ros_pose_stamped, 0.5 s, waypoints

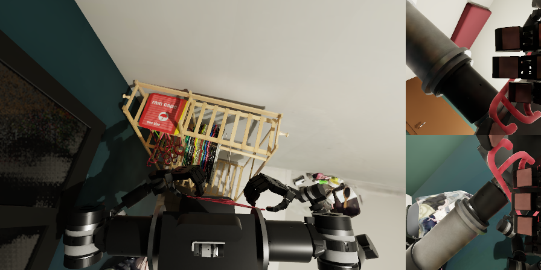R 127 -265 309, -67 38 64, 31 92 -22, 61, tips -27 90 163, -22 153 179, -28 177 156, -25 196 128. L 169 85 292, -77 -16 62, -7 98 17, 31, tips -22 -99 156, -24 -148 162, -40 -146 121, -39 -163 94. Camera 74 8 1368, 37 2 -93, 3 -100 -1
right_pose: {position: {x: 0.1271, y: -0.2653, z: 0.3091}, orientation: {x: -0.164, y: -0.390, z: -0.103, w: 0.900}}
right_gripper: {position: 0.0611}
right_thumb: {thumb_x: -0.0269, thumb_y: 0.0902, thumb_z: 0.1631}
right_index: {index_x: -0.0225, index_y: 0.1531, index_z: 0.1791}
right_middle: {middle_x: -0.0277, middle_y: 0.1768, middle_z: 0.1561}
right_ring: {ring_x: -0.0253, ring_y: 0.1956, ring_z: 0.1282}
left_pose: {position: {x: 0.1688, y: 0.0853, z: 0.2921}, orientation: {x: 0.091, y: -0.428, z: -0.004, w: 0.899}}
left_gripper: {position: 0.0305}
left_thumb: {thumb_x: -0.0220, thumb_y: -0.0988, thumb_z: 0.1560}
left_index: {index_x: -0.0238, index_y: -0.1476, index_z: 0.1618}
left_middle: {middle_x: -0.0402, middle_y: -0.1457, middle_z: 0.1207}
left_ring: {ring_x: -0.0390, ring_y: -0.1635, ring_z: 0.0942}

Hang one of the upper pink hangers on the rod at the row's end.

right_pose: {position: {x: 0.1207, y: -0.2641, z: 0.3091}, orientation: {x: -0.165, y: -0.390, z: -0.103, w: 0.900}}
right_gripper: {position: 0.0605}
right_thumb: {thumb_x: -0.0272, thumb_y: 0.0901, thumb_z: 0.1632}
right_index: {index_x: -0.0219, index_y: 0.1538, index_z: 0.1798}
right_middle: {middle_x: -0.0271, middle_y: 0.1775, middle_z: 0.1567}
right_ring: {ring_x: -0.0254, ring_y: 0.1954, ring_z: 0.1280}
left_pose: {position: {x: 0.1689, y: 0.0854, z: 0.2923}, orientation: {x: 0.091, y: -0.428, z: -0.005, w: 0.899}}
left_gripper: {position: 0.0298}
left_thumb: {thumb_x: -0.0224, thumb_y: -0.0987, thumb_z: 0.1559}
left_index: {index_x: -0.0246, index_y: -0.1476, index_z: 0.1619}
left_middle: {middle_x: -0.0401, middle_y: -0.1461, middle_z: 0.1210}
left_ring: {ring_x: -0.0390, ring_y: -0.1639, ring_z: 0.0944}
